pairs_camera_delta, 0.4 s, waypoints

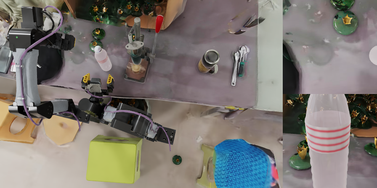R -206 -87 1018, 6 -96 27, 100 6 -3, 93. L -346 -239 890, 13 -26 96, 96 26 -6, 93. Camera 1573, 0 -19 -98

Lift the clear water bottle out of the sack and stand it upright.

done
